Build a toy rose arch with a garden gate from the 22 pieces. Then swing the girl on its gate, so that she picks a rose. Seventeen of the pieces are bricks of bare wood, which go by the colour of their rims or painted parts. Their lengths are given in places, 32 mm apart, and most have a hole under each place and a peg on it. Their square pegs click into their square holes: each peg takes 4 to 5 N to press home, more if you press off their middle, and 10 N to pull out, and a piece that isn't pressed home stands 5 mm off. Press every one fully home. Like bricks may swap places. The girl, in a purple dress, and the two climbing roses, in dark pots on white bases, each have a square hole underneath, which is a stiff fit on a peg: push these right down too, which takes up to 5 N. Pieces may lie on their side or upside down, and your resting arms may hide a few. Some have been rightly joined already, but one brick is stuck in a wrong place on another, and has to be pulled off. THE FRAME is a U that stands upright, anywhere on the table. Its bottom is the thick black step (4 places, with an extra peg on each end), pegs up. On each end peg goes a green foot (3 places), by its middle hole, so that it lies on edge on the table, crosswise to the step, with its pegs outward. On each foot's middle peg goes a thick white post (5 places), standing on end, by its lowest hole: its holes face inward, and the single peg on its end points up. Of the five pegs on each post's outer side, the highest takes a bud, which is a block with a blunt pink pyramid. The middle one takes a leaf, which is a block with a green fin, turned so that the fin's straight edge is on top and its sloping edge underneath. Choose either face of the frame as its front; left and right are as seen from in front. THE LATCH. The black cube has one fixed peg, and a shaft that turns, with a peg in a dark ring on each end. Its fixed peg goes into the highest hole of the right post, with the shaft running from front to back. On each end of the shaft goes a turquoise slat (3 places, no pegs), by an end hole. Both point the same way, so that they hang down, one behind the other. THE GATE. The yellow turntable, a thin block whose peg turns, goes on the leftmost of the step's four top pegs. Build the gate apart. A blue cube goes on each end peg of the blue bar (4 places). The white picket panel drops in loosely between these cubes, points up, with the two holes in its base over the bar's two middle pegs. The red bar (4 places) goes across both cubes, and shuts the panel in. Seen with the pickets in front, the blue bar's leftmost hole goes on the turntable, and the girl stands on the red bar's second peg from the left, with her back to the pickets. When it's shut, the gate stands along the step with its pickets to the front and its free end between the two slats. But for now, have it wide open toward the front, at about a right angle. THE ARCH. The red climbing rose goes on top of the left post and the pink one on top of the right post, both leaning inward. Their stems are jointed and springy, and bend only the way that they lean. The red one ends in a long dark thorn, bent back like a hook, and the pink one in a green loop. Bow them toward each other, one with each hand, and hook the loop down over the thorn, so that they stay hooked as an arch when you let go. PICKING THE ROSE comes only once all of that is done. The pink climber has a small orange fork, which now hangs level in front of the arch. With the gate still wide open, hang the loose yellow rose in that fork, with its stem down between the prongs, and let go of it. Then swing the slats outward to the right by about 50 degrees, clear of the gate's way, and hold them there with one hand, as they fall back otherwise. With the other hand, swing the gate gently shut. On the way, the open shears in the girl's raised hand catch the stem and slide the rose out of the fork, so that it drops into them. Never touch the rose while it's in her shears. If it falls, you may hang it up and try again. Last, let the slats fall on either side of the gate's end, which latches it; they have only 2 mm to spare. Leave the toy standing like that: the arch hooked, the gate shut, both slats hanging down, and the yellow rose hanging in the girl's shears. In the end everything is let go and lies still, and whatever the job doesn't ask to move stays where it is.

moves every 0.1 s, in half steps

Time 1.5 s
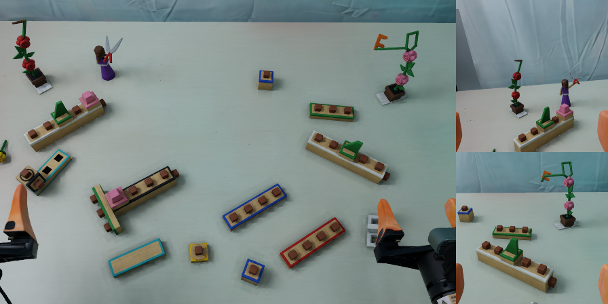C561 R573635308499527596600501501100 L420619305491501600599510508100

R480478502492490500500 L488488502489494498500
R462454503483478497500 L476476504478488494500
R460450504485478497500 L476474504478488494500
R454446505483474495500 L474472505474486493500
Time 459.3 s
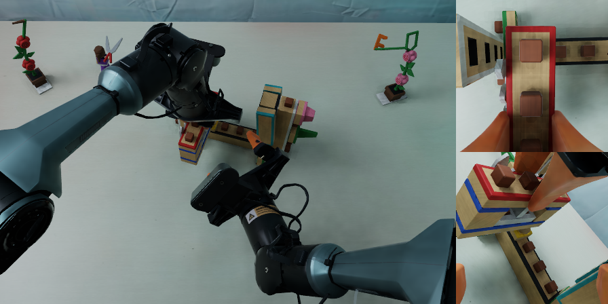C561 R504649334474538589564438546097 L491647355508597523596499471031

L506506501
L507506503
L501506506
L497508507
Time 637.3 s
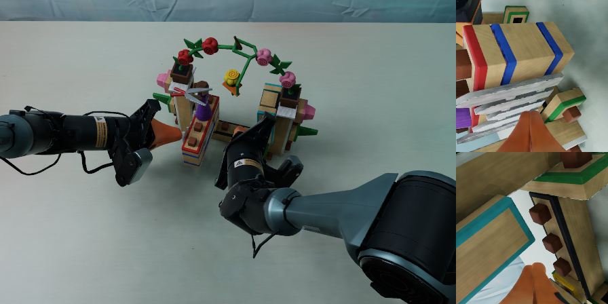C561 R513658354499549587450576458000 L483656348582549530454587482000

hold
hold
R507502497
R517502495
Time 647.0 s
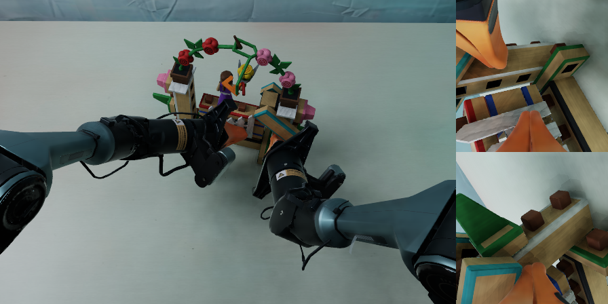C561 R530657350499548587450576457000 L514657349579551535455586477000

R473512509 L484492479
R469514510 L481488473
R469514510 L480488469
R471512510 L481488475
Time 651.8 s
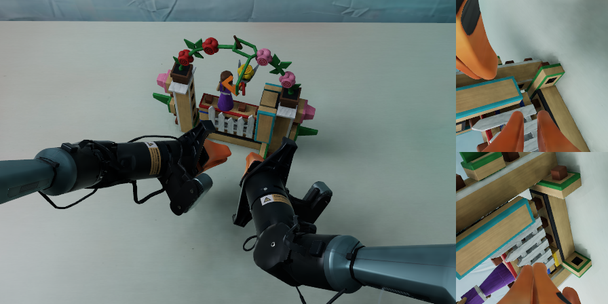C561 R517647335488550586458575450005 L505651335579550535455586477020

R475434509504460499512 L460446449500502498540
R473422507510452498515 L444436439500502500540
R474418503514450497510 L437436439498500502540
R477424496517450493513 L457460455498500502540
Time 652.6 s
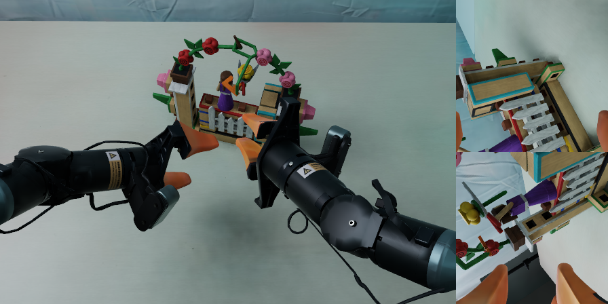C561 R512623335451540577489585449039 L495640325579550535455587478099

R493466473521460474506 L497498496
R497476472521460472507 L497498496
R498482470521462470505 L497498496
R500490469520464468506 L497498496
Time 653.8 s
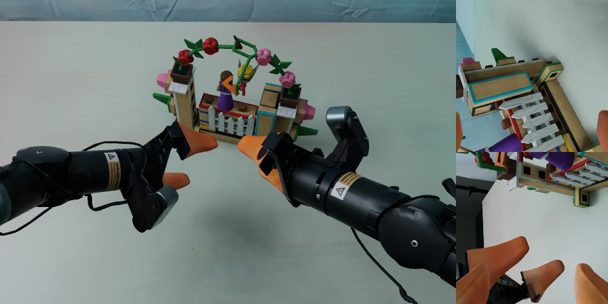C561 R513620321435549558554583490065 L495639325579551536455586477099

R523526479516474458505
R523528481516474458507
R525530481516474458505
R527532483516474456507
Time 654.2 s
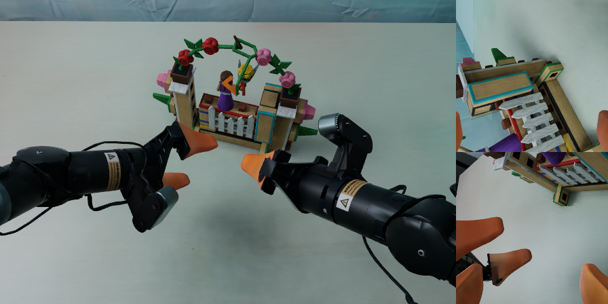C561 R516625317439558554571570507074 L495639325579551536455586477099

R530530484516474456506
R532530486516474456508
R532530488516474458505
R535532489516474458507
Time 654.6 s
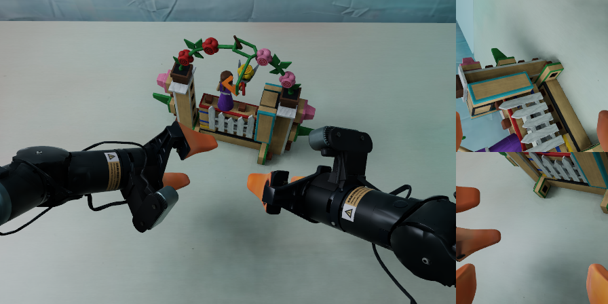C561 R520630314444566551583551524084 L495639325579551536455586477099

R535532491514476457506
R537530491514476457508
R537530491514476457505
R537528493514474457507
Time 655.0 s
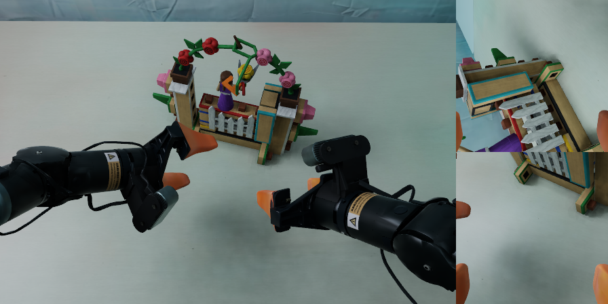C561 R525635313453573550587529539094 L495639325579551536455586477099

R537528493514474457505
R537526493512472457505
R538526495512472457500
R538524495512472457500
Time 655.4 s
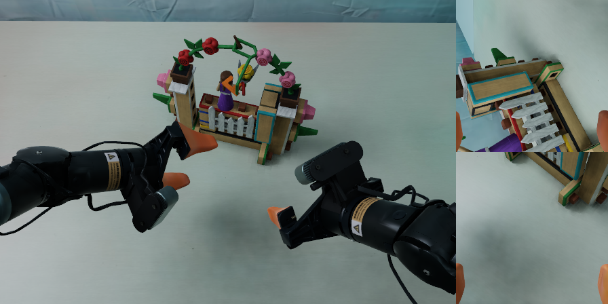C561 R530639311462579548584507554099 L495639325579551536455586477099

R538524497512472457500
R538522499512472457500
R538520499510474457500
R528514499507482470500
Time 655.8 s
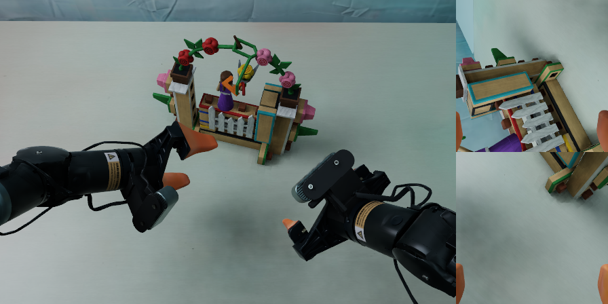C561 R536643310472583549574486566099 L495639325579551536455586477099

R527512501505484473500
R525512501505484475500
R525512501505484473500
R521510502504488479500
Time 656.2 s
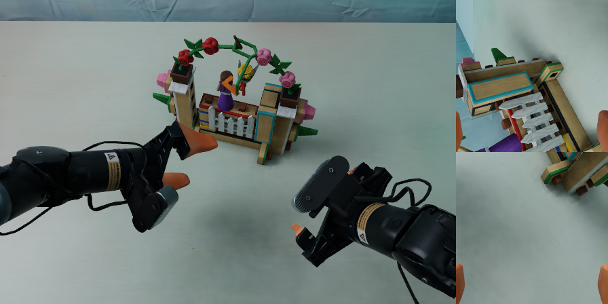C561 R539644310477584549565475572099 L495639325579551536455586477099

R521510502504490479500
R521510502504488477500
R523510502503486475500
R523510502504488477500
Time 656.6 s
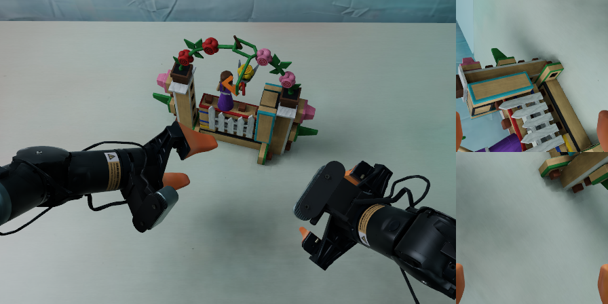C561 R541645310482584550556467576099 L495639325579551536455586477099

R516510501501492484500
R512508500500496488500
R508506500499500492500
R508504500499502494500
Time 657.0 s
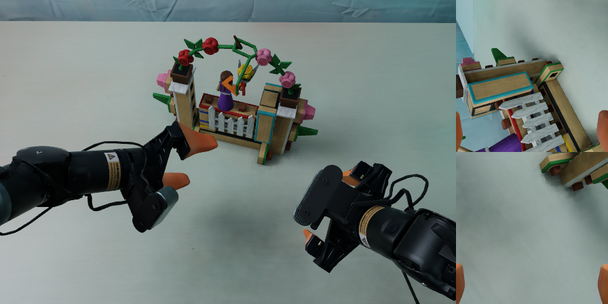C561 R542646310483585551553464577099 L495639325579551536455586477099

R509504502499502494500
R509504502497502494500
R508506500
R506506501
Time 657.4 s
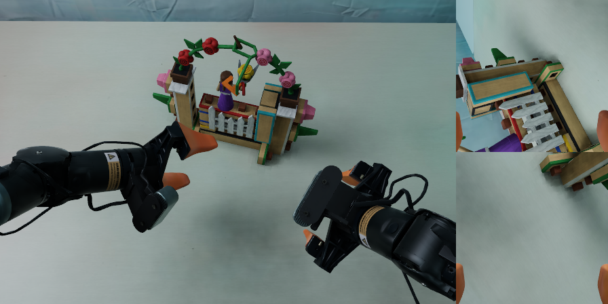C561 R542646310483585551552464577099 L495639325579551536455586477099

R506504501
R506504501
R506504501
R506504501
R506504501
R504502501
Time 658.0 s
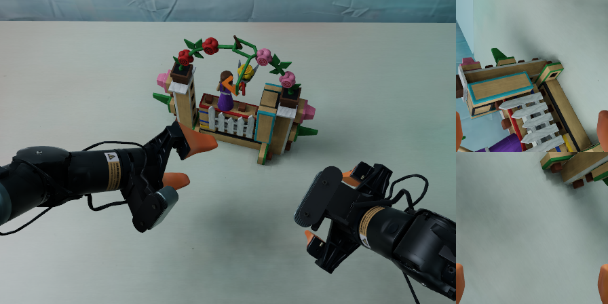C561 R542646310485585550552464578099 L495639325579551536455586477099

hold
hold
R499498504
R499498504
R499498504
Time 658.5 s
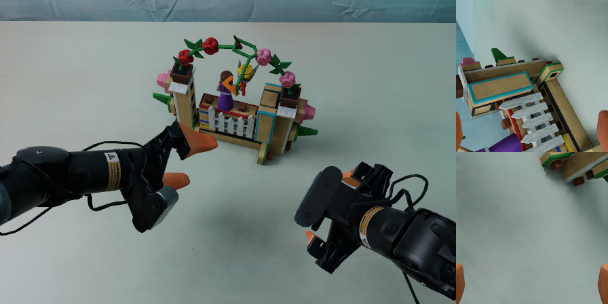C561 R543646310485585550552464577099 L495639325579551536455586477099

R499496504
R498496502
R498496502
R498498502
R498498502
R498496502
R509500504504490489500
R517504505508480476500
R523508506510472466500
R529510505509470460500
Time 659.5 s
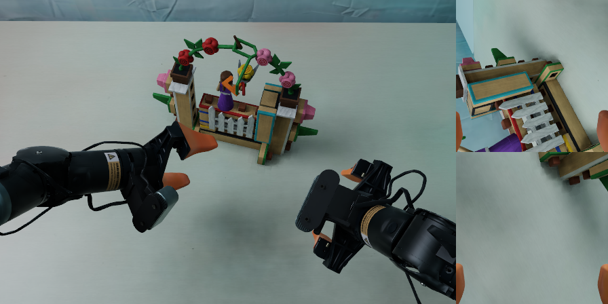C561 R545646311490585552540456580099 L495639325579551536455586477099

R529512505508468458500
R529512505506468458500
R529512505506468458500
R527512503506468458500
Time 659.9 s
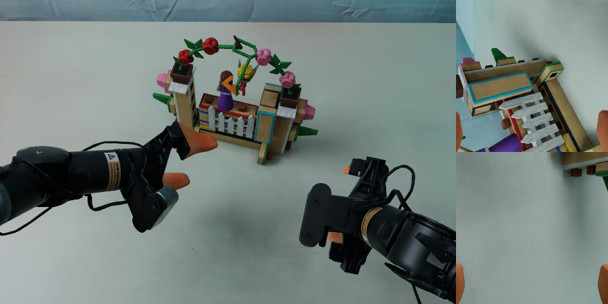C561 R550648311499584554515446583099 L495639325579551536455586477099

R525510505506466458500
R523508506505466460500
R523508506504466458500
R523508506504466458500
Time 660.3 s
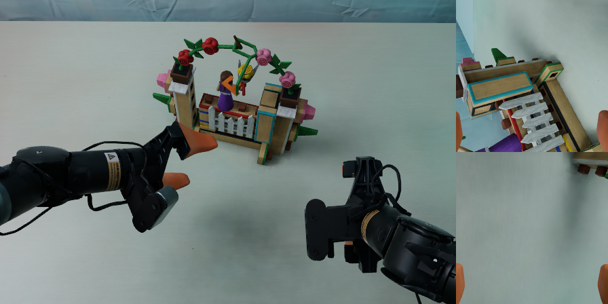C561 R553649312506582557488443582099 L495639325579551536455586477099

R522506506504468458500
R520506508504468458500
R518504509504466458500
R518504509504466458500
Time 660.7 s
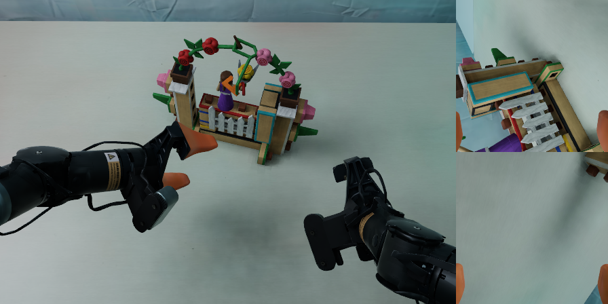C561 R556649314512578561463446576099 L495639325579551536455586477099

R516502507504466458500
R514502508504466458500
R512502508504466458500
R512502508502466459500
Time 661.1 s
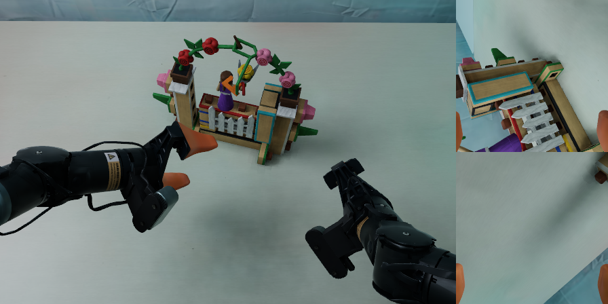C561 R557649315515574565439455565099 L495639325579551536455586477099

R510500508502466459500
R510500508502466459500
R508500509502466459500
R506500509504466458500
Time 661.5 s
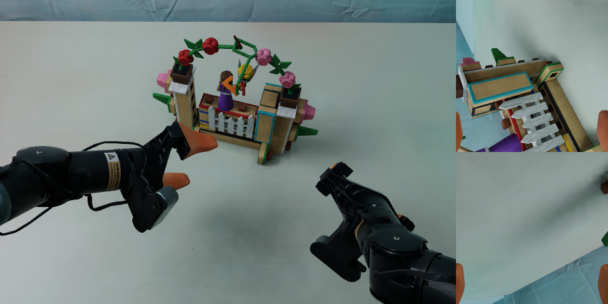C561 R558648317517570569420469551099 L495639325579551536455586477099

R504500509504466458500
R503500507504466458500
R501500508502466459500
R500500508502466459500
